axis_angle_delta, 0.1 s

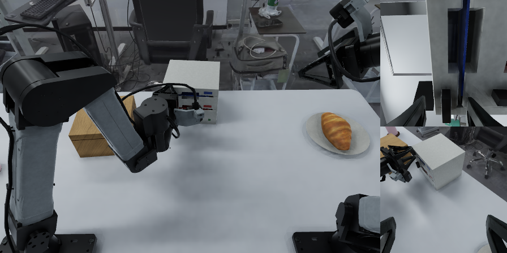R 275 -256 288, 55 63 -55, 75 -66 -2, 97. L 384 64 128, 99 -10 -1, -1 2 -100, 43. Camera -178 0 563, 70 1 -71, 0 -100 -2

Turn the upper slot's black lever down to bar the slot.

right position: 0.0 0.0 0.0; gripper: 9.7
left position: 0.0 0.0 0.0; rotation: -0.40 0.91 0.13 0.4; gripper: 0.0
